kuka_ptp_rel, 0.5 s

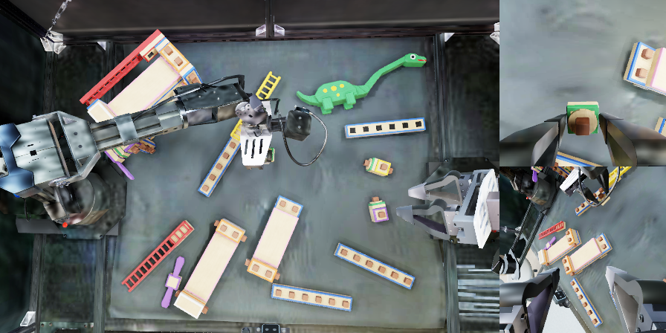R joints 0 -53 38 1 57 -119, -8 -221 305, -2 73 -68, 49 -58 -65, 52. L joints 23 22 0 -25 63 34, 106 10 94, -30 -25 -92, -95 8 29, 30. Camera -6 5 862, 10 6 -99, 0 -100 -6

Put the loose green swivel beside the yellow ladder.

R: PTP_REL {A1 0.10, A2 -0.03, A3 -0.04, A4 -0.28, A5 0.03, A6 0.15}
R: GRIP(53.4)
L: PTP_REL {A1 -2.85, A2 4.89, A3 -5.63, A4 12.15, A5 3.33, A6 9.29}
L: GRIP(0.0)
